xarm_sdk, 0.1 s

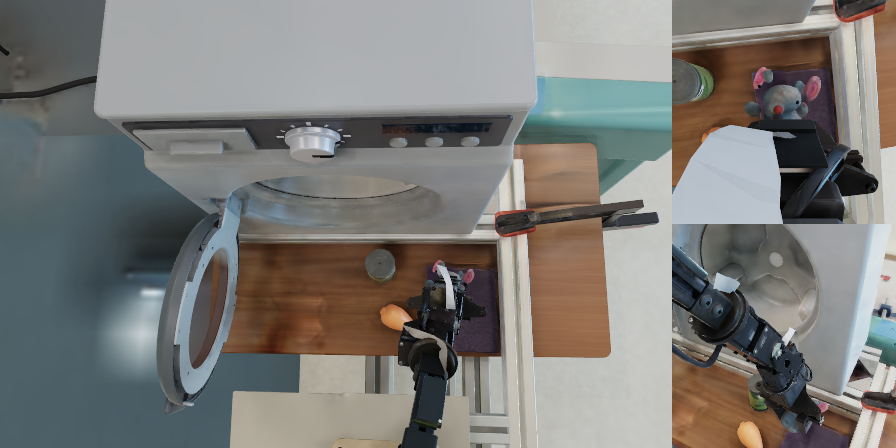R 240 -66 93, 21 -13 -97, -11 -99 11, 31. Camera 168 -4 927, 21 11 -97, 4 -99 -10
arm.set_servo_cartesian([239.9, -66.3, 93.4, 173.7, -13.0, -5.0])
arm.set_gripper_position(548)

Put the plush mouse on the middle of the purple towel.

arm.set_servo_cartesian([229.7, -84.6, 65.5, 173.4, -10.8, -8.0])
arm.set_gripper_position(212)
